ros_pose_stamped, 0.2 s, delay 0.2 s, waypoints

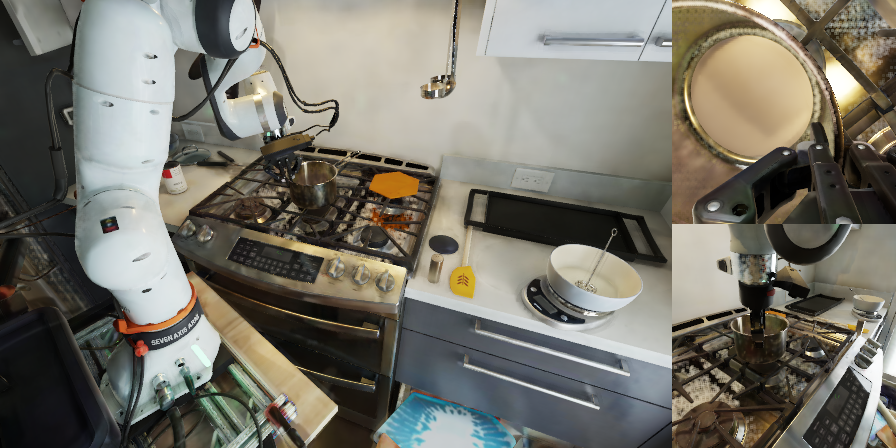R 515 254 127, 14 -6 -99, -89 43 -15, 10. Camera -65 -522 661, 57 56 -60, 68 -73 -3
pose: {position: {x: 0.5146, y: 0.2544, z: 0.1275}, orientation: {x: -0.532, y: 0.843, z: -0.063, w: 0.043}}
gripper: {position: 0.0097}

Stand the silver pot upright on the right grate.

pose: {position: {x: 0.5175, y: 0.2550, z: 0.1686}, orientation: {x: -0.529, y: 0.845, z: -0.064, w: 0.042}}
gripper: {position: 0.0000}
